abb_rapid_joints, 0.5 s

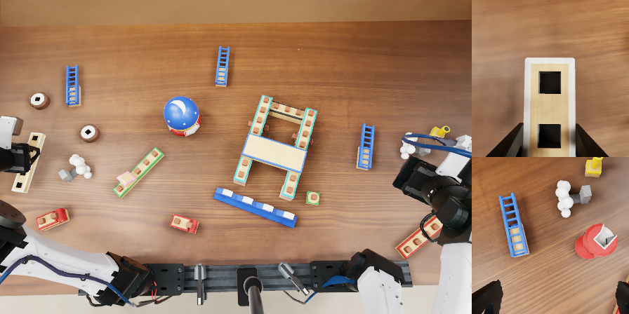R joints -30 48 46 -53 -1 -2, 202 -362 192, 51 -27 -82, -47 -88 1, 80. L joints 54 118 80 -36 25 57, 317 558 50, 49 -7 -87, -11 -99 1, 31. Camera 61 29 780, 30 -1 -95, -2 -100 0
T_ROB_R: MoveAbsJ [-29.8,48.3,46.4,-52.9,-1.3,-1.7], vmax, fine, tool0;
T_ROB_R: g_MoveTo 79.8;
T_ROB_L: MoveAbsJ [53.6,118.0,80.2,-36.4,24.9,56.5], vmax, fine, tool0;
T_ROB_L: g_MoveTo 31.1;

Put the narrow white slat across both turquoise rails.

T_ROB_R: MoveAbsJ [-28.4,48.5,46.0,-50.7,-4.0,-3.9], vmax, fine, tool0;
T_ROB_R: g_MoveTo 79.1;
T_ROB_L: MoveAbsJ [50.9,116.1,79.9,-35.9,26.4,50.6], vmax, fine, tool0;
T_ROB_L: g_MoveTo 0.0;
